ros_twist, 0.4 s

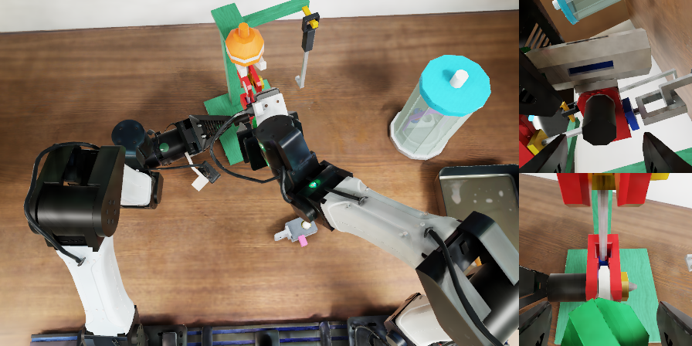R 383 -4 169, 82 28 -50, 33 -94 2, 68. L 399 64 143, 37 -93 1, 36 13 -93, 49. Camera -1 5 890, 36 0 -93, -4 -100 -1

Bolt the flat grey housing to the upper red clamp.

right_twist: {linear: {x: 0.001, y: 0.001, z: 0.001}, angular: {x: 0.02, y: 0.00, z: 0.00}}
right_gripper: {position: 0.068}
left_twist: {linear: {x: -0.011, y: 0.022, z: -0.003}, angular: {x: -0.01, y: 0.00, z: -0.03}}
left_gripper: {position: 0.050}
